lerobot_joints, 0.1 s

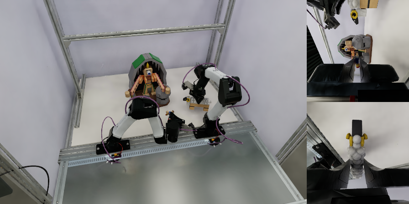R joints 4 71 56 -70 -14 -65, 194 -285 114, 7 25 -97, 94 -34 -3, 38. L joints -101 124 47 78 -75 91, 109 -83 107, 91 -41 -1, -1 0 -100, 11. Camera -687 178 999, 72 -13 -69, -18 -98 0
{"right_j1.pos": 3.6, "right_j2.pos": 71.5, "right_j3.pos": 56.2, "right_j4.pos": -69.8, "right_j5.pos": -13.7, "right_j6.pos": -65.4, "right_grip.pos": 45, "left_j1.pos": -100.6, "left_j2.pos": 123.6, "left_j3.pos": 47.1, "left_j4.pos": 78.0, "left_j5.pos": -75.3, "left_j6.pos": 90.9, "left_grip.pos": 13}

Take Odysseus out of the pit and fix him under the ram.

{"right_j1.pos": 14.2, "right_j2.pos": 71.5, "right_j3.pos": 61.3, "right_j4.pos": -71.3, "right_j5.pos": -12.2, "right_j6.pos": -58.0, "right_grip.pos": 0, "left_j1.pos": -100.6, "left_j2.pos": 123.6, "left_j3.pos": 47.0, "left_j4.pos": 78.0, "left_j5.pos": -75.3, "left_j6.pos": 90.9, "left_grip.pos": 0}
